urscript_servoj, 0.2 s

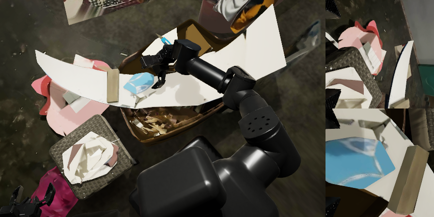R joints -32 -29 34 -60 9 10 63, 506 -201 12, 14 55 -82, 97 -25 -1, 82. L joints 4 85 -40 -87 66 -18 -24, 424 436 138, 67 -47 -58, -58 -82 0, 82. Camera 151 -6 1142, 16 -14 -98, -65 -76 0
servoj([-0.5633, -0.5107, 0.5866, -1.0399, 0.1554, 0.1749, 1.0923]) # right
rq_move(0) # right
servoj([0.0612, 1.4899, -0.6954, -1.5201, 1.1538, -0.3097, -0.4181]) # left
rq_move(0) # left

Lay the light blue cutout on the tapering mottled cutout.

servoj([-0.5663, -0.5041, 0.5897, -1.0365, 0.1577, 0.1816, 1.0908]) # right
